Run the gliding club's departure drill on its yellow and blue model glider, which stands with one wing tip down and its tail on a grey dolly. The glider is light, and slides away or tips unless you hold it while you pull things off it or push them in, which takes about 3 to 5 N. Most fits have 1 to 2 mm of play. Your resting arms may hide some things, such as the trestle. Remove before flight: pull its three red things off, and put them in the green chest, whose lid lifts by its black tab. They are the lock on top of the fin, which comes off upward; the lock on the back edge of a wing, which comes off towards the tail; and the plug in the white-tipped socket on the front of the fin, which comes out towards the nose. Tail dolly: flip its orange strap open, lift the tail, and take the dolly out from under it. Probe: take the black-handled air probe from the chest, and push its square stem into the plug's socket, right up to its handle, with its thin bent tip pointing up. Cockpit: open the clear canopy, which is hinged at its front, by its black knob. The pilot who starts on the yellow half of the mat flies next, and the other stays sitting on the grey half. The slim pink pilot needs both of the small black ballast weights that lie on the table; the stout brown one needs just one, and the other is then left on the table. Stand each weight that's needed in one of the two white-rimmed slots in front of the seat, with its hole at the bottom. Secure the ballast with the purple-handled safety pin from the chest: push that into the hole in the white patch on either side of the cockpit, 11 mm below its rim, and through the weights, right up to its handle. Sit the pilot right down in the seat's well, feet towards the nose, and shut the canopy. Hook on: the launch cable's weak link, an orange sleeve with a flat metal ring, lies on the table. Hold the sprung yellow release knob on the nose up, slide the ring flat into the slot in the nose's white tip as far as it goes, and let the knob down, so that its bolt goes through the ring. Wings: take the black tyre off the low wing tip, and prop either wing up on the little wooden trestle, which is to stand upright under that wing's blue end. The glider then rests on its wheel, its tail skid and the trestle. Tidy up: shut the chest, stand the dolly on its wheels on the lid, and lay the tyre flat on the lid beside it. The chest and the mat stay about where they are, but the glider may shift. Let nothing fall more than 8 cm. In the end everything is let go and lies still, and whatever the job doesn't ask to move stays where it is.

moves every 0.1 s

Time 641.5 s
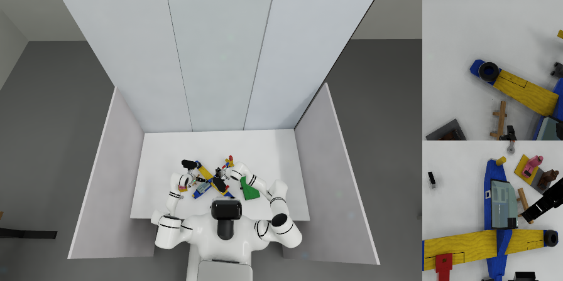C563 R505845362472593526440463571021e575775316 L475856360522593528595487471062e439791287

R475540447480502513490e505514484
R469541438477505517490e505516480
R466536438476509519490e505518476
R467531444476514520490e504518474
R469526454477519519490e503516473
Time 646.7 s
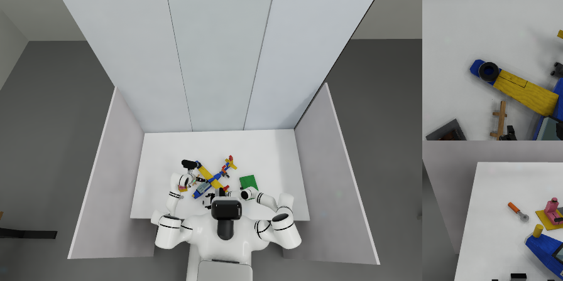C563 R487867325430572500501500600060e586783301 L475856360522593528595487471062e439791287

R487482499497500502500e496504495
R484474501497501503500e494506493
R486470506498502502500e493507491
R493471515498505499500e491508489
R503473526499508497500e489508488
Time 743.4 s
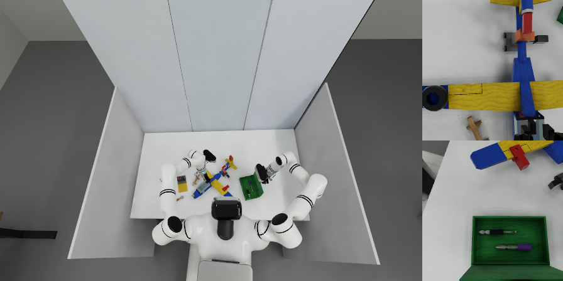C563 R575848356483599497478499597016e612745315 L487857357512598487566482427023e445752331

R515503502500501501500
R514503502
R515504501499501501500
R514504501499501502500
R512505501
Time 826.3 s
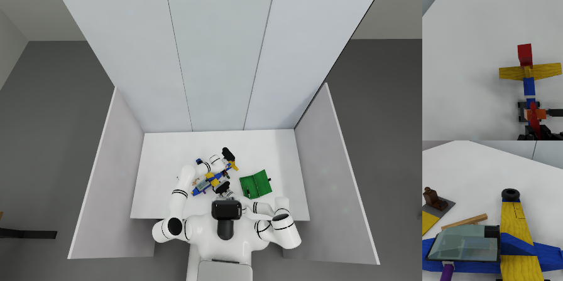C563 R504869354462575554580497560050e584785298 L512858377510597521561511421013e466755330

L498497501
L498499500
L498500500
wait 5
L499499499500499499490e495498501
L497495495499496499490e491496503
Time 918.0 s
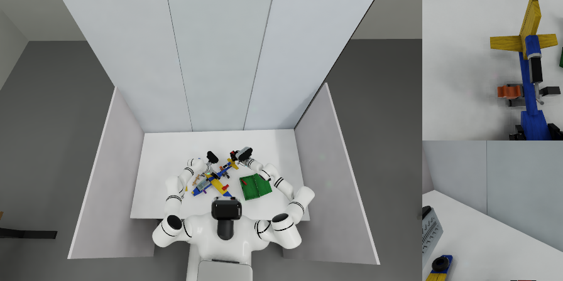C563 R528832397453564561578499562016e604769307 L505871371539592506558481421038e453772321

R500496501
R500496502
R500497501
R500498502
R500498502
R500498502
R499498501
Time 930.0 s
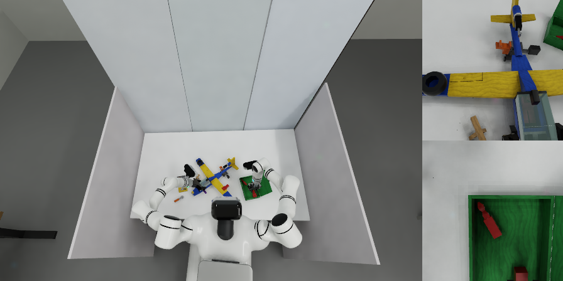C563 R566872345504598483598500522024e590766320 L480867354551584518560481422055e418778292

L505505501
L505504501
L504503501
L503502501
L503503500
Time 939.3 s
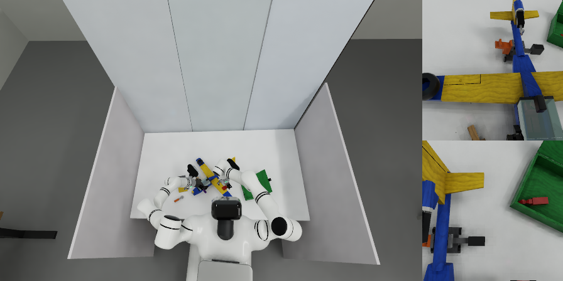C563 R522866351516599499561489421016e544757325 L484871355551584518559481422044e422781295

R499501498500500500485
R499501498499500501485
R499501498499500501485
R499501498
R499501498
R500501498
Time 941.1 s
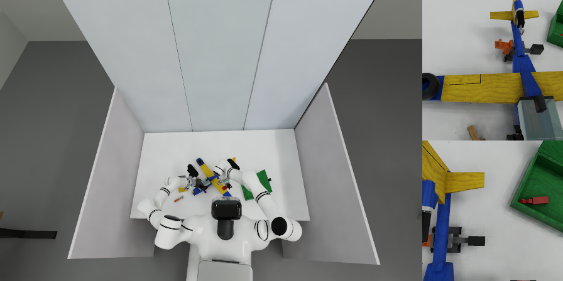C563 R522867351515599498561489421016e545757325 L484871355551584518559481421044e422781295

R504501502
R505500503
R507500505
R509500506
R512500509
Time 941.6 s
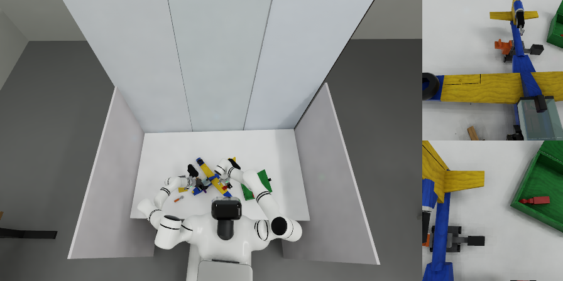C563 R522867351513599497562489422016e546757325 L484871355551584518559481422044e422781295

R514499510
R514499510
R515499511502501497490 L498501499
R516498512502501497490 L498501499
R516498512502500497490 L497501499
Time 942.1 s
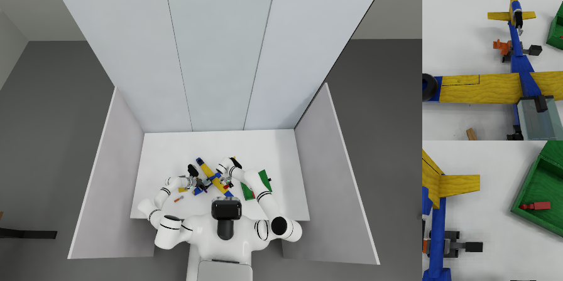C563 R525867353513599497561489422016e547757326 L485871356552584519559481422045e423781295

R514498510 L497501499
R511499508 L497501499
R507496504 L498501499
R503494502
R503491502
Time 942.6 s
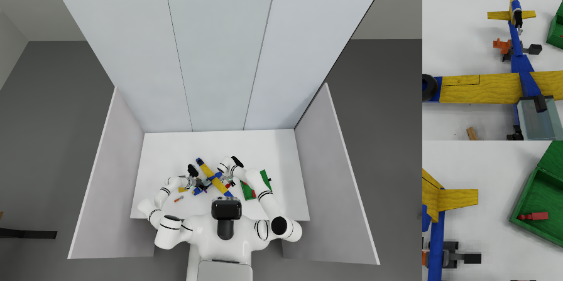C563 R528866355515599498561489421016e549756327 L485871355551584518559481422045e422781295

R503489503
R503488504
R503487504
R502491503
R502494503
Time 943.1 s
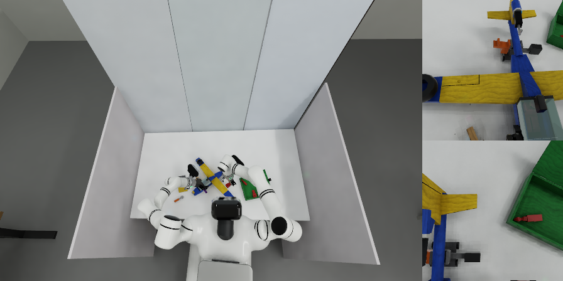C563 R528862355515599498561489421016e552754329 L485871355551584518559481422044e422781295

R502497503
R502498503
R502498502
R501498502
R501499502
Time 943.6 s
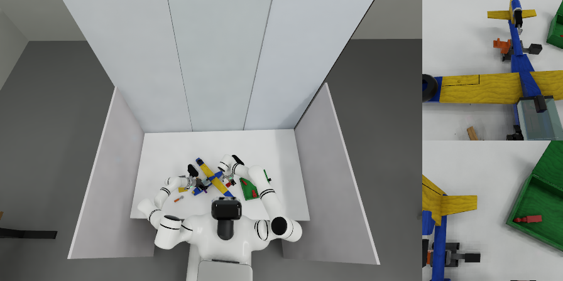C563 R528861355515599498561489421016e552753330 L485871355551584518559481422044e422781295

hold
hold
hold
R503501502500499500490e503500501
R511503507502496500490e511501503
R522506513504492499490e522501504
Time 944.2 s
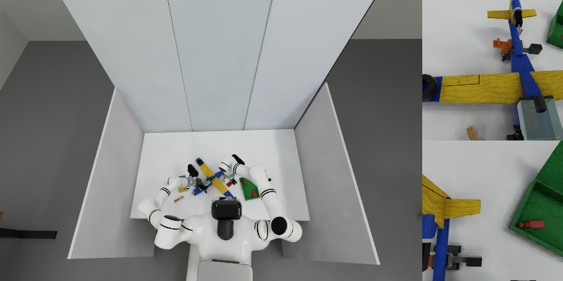C563 R531862357516599501565490425016e556753330 L485871355551584518559481422044e422781295

R533510515505488499490e531502505
R538513513506486499490e539502504
R541514506505484499490e544503501
R540514496503482500490e547503498
R537515485501482502490e549502494
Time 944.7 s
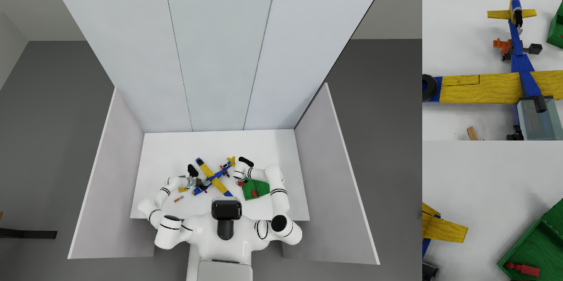C563 R549868359514598514585495447016e575754330 L485871355551584518559481422044e422781295

R533514476500483503490e547500491
R527512469498484503490e542499489
R520508467497487504490e535499489
R513505470497491504490e527499490
R508503481498495502490e516499493
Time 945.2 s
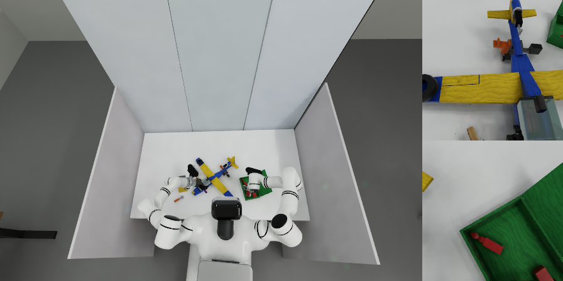C563 R558872345505599513595499469016e592754326 L485871355551584518559481422044e422781295

R503502492e506500497
R501501498
hold
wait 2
R501503499
R501506500
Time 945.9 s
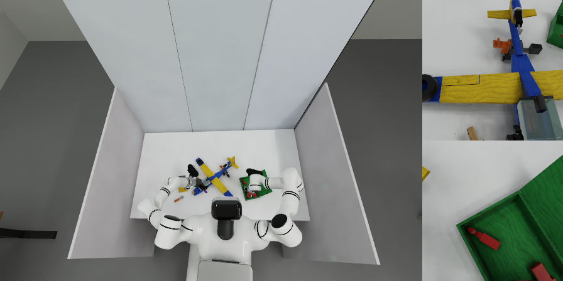C563 R559873344505599513595499470016e593755325 L485871355551584518559481422044e422781295

R501510500
R499512499e504520487
R498511498e505522485
R500511495
R500509496
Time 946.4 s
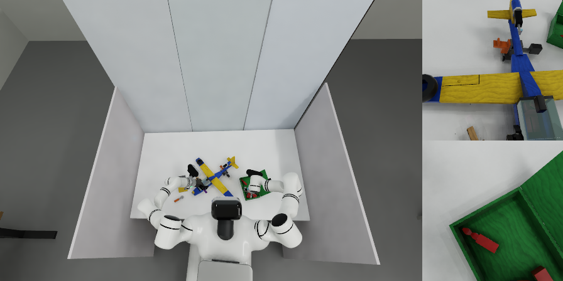C563 R560878344505599513595499470016e594761321 L485871355551584518559481422044e422781295

R498507499
R498505499e503515487
R498504499e504516486
R500503496498501500514
R500501497498500500508
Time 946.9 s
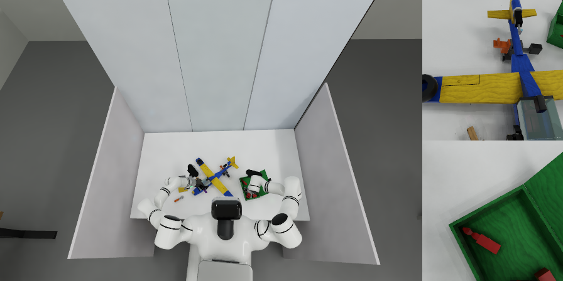C563 R560880344505599512596499470020e595765318 L485871355551584518559481422044e422781295

R499501498499501500506
R499500500
hold
hold
R499497500
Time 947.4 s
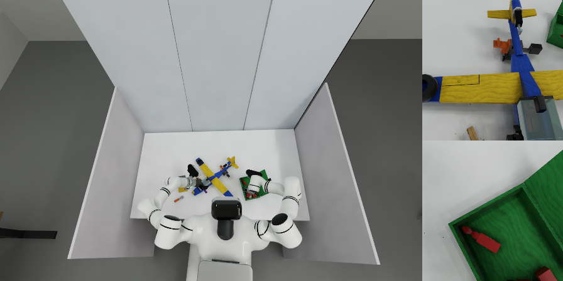C563 R559880344505599511595499470023e595765318 L484871355551584518559481422044e422781295

R499494499
R500490499e507501495
R502488500e509500494
R504489498
R503488498
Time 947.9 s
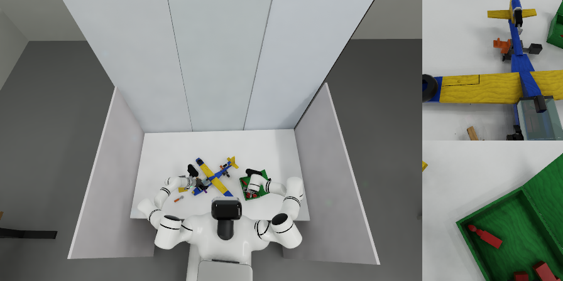C563 R558875343504599511595499470023e597764317 L484871355551584518559481422044e422781295

R502487500
R502487501
R502487501501500500505
R502488501501500500505
R502488501500500500506
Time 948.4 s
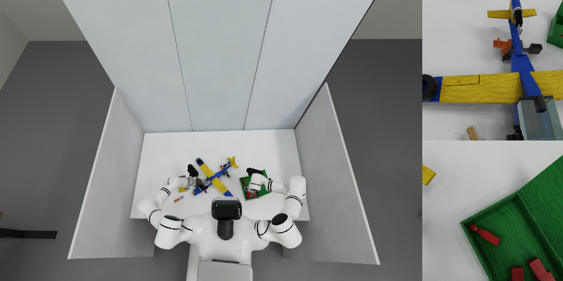C563 R558868343504599512595500470027e599761318 L484871355551584518559481422044e422781295

R502487501
R502491501
R502495501
R502497500
hold
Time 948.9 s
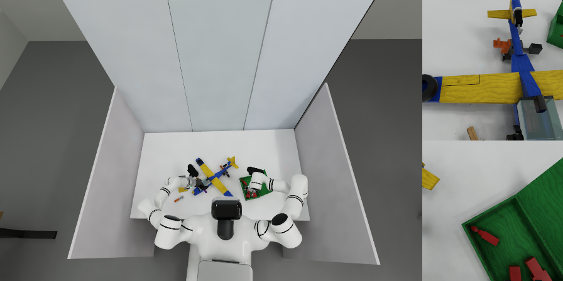C563 R559865343504599512595500470029e600759318 L484871355551584518559481422044e422781295

hold
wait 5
R501500503500501500500e500500500
R506497510501505500500e501501499
R512494519501511499500e502502497
R520491524500516499500e503503496
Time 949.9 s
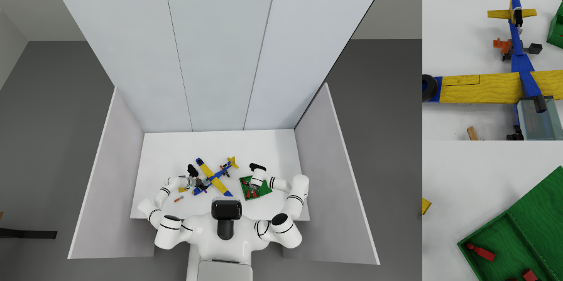C563 R562862350506599512592500460030e601759318 L484871355551584518559481422044e422781295

R525489525499520500500e505503494
R529488522498524502500e507503493
R533487517496526503500e508503492
R533487511495527505500e508503491
R529487504494527507500e508504491
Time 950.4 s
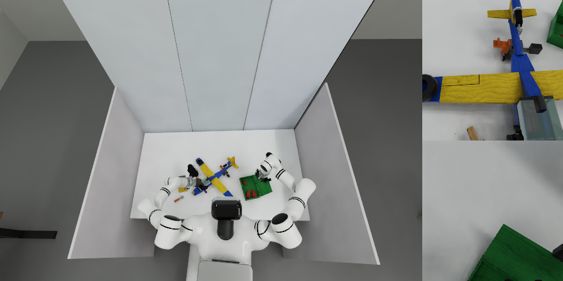C563 R576855360503600505565502424030e604761314 L484871355551584518559481422044e422781295

R525488498492526509500e507504491
R519488494492525511500e506503492
R513488491492523512500e506503492
R509489491493519512500e505503493
R505491492494515511500e505502494
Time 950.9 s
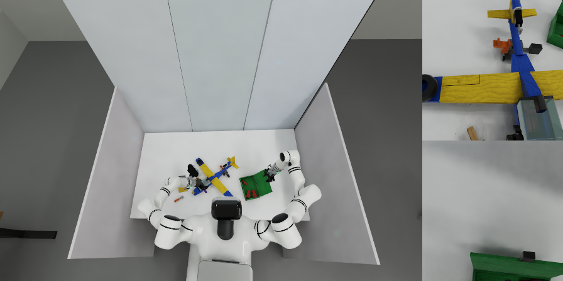C563 R583848359482598495530501405030e607762311 L484871355551584518559481422044e422781295

R502493493496511509500e504501495
R501496496498507506500e503501496
R501499497499503502500e501501498
R501501498
hold
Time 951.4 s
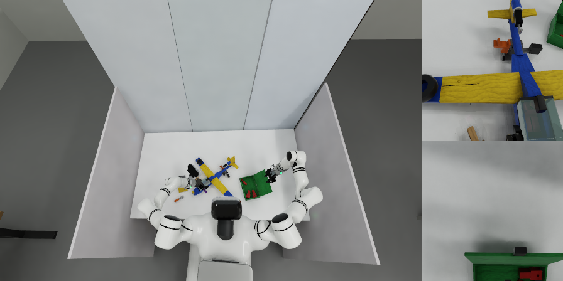C563 R583846357475597495522500402030e608762310 L484871355551584518559481422044e422781295

R501502499
hold
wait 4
R502502500
R505504501
R508505501
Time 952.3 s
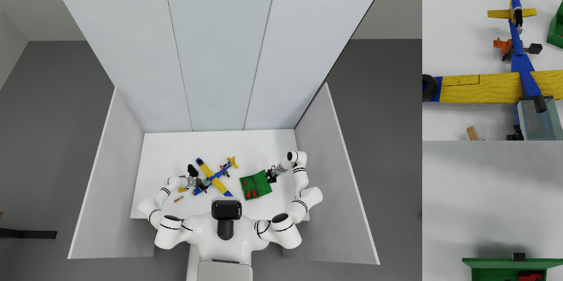C563 R585847357475597494522500402030e607763310 L484871355551584518559481422044e422781295

R508506502
R505503503
R504503503
R505504502
R505504502
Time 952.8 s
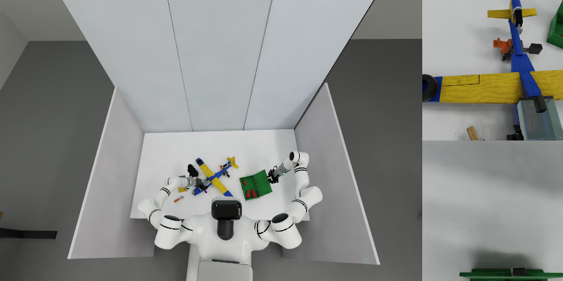C563 R589850357475597494522500402030e607762310 L484871355551584518559481422044e422781295

R505503502
R504503503
R504503502
R502502503
R501501502
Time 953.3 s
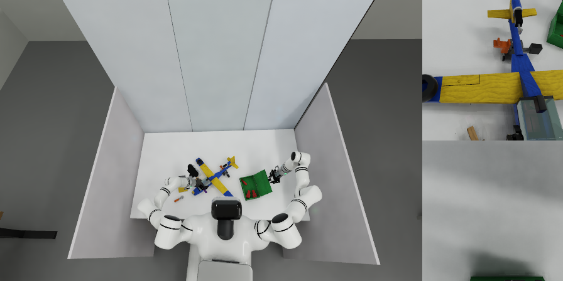C563 R591852358475597494522500402030e607762311 L484871355551584518559481422044e422781295

R500501502
R501502502
R501502502
R500502502
R500502502
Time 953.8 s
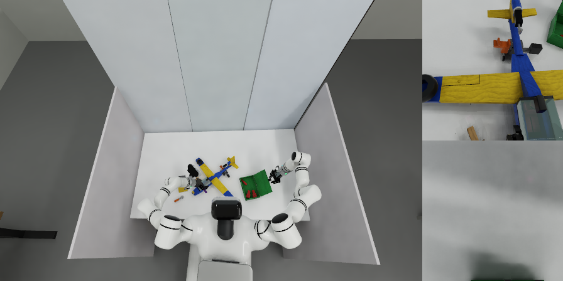C563 R592853358475597494522500402030e606762312 L484871355551584518559481422044e422781295

R500502502
R499502501
R498502501
R499503501
R499503500
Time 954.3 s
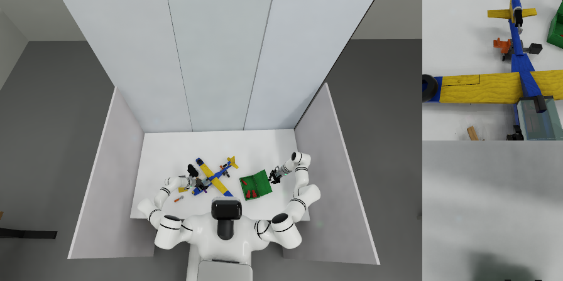C563 R592855358475597494521500402030e605762312 L484871355551584518559481422044e422781295

R498502501
R499502500
R499502500
R499502500
R499502500499499500495
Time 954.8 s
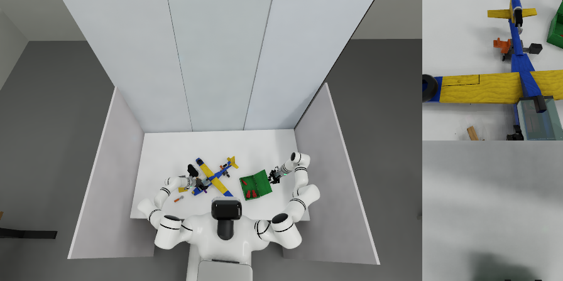C563 R592856358475597494522500402029e605762312 L484871355551584518559481422044e422781295

R500501500499499500495
R499499502500500500495
R499499502501500500495
R499499501500500500495
R500500500500500500495
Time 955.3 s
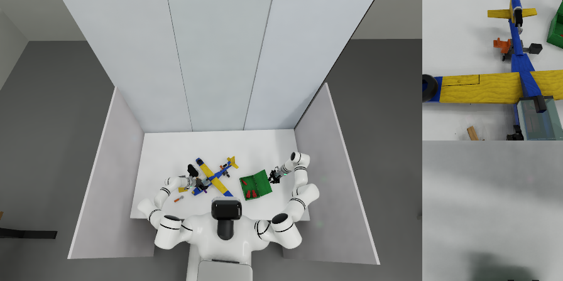C563 R592856358475597494522499402022e604762313 L484871355551584518559481422044e422781295

R499499501500500500495
R500499500500500500495
R500500500500500500495
R500500500500500500495
R500500500500500500495
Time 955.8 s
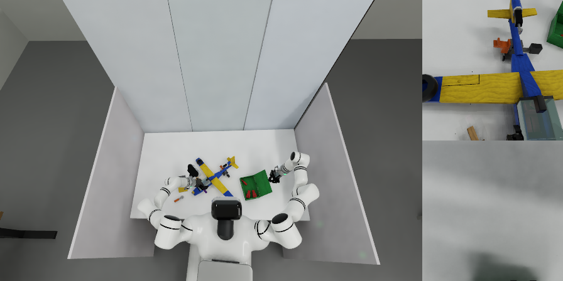C563 R592856359475597494522500402016e604762313 L484871355551584518559481422044e422781295

R500500500500500500495
R500500500500500500495
R500500500500500500508
hold
hold
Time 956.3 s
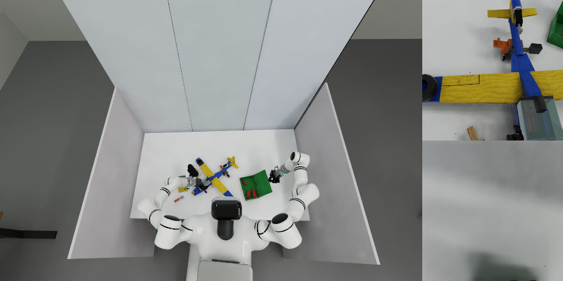C563 R592856359475597494522500402016e604762313 L484871355551584518559481422044e422781295

hold
R498498499
R495496498500500499500
R493494498
R492493497500500498500
R491493497
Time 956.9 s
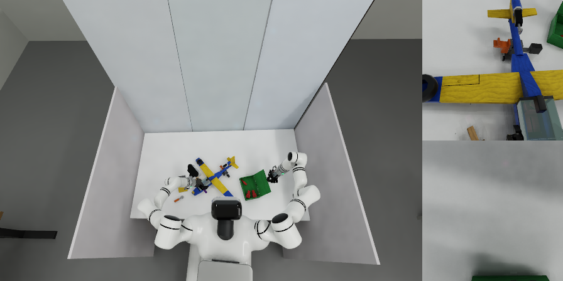C563 R588853358477597494521499402016e605763311 L484871355551584518559481422044e422781295

R491494497501499498500
R491494496
R490494496500499498500
R490495496500500498500
R489496497501499498500
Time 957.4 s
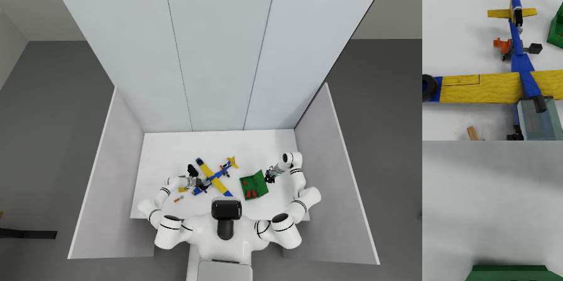C563 R583850357481598495521500402016e606764309 L484871355551584518559481422044e422781295

R488497497
R487497496500499498500
R487498496
R486498496500499499500
R486499496500500498500
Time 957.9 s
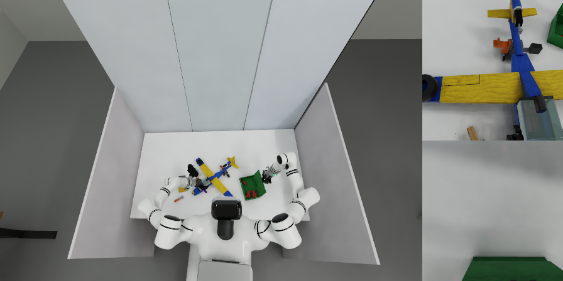C563 R578848356484599496521500402016e605766309 L484871355551584518559481422044e422781295

R486499496
R486500496500499499500
R486500496501499498500
R485501496
R486501496500499499500
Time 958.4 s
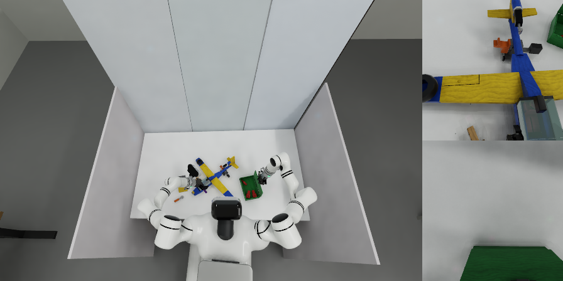C563 R571848354487599497521500402016e603768309 L484871355551584518559481422044e422781295

R487502497500500498500
R486502496
R486503496500499498500
R487503497
R486504497500499499500
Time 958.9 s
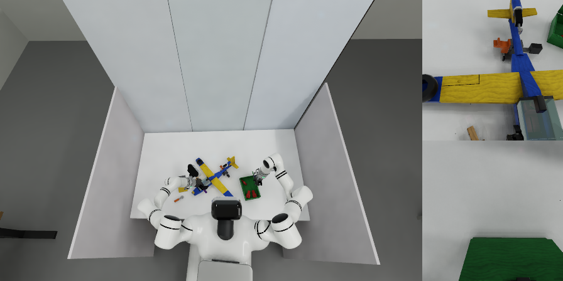C563 R565849353490599497521499402016e599769311 L484871355551584518559481422044e422781295

R487504497501499498500
R487505497
R487505497500499498500
R488506497
R488506497500500499500
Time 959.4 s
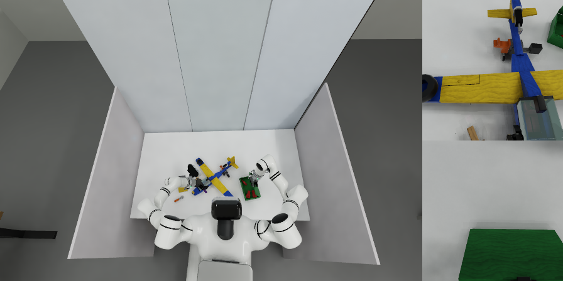C563 R559852352493600498522499402016e595772312 L484871355551584518559481422044e422781295

R488507497501500498500
R488508497
R489508497500499499500
R490508498500500498500
R490508498
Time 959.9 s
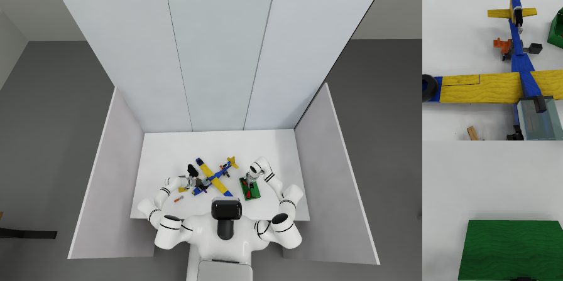C563 R554856350497600499522499402016e590774312 L484871355551584518559481422044e422781295

R490509498501500498500
R490509498
R490509498500499498500
R491510498
R491510499501500499500
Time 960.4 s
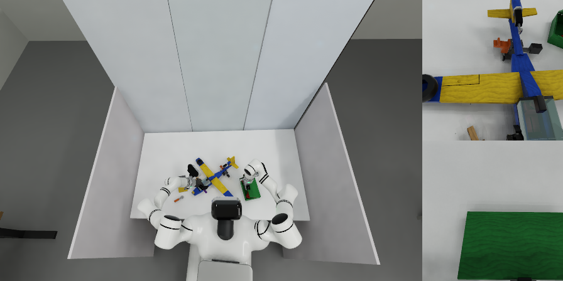C563 R550860349500600499522499402016e585776312 L484871355551584518559481422044e422781295

R492511499501500498500
R492511499
R493511499500500499500
R493511499500500498500
R494511499
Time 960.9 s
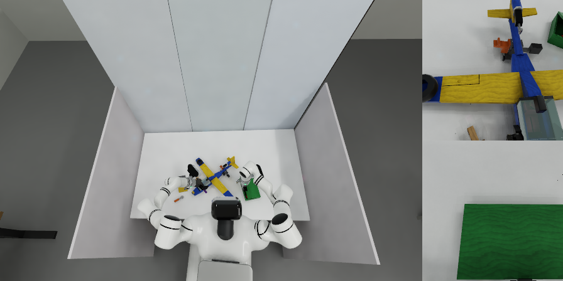C563 R547866349503600500521499402016e581777312 L484871355551584518559481422044e422781295

R494511499501499498500
R495512500
R495512500501500499500
R496512500501500498500
R496512500e494497506
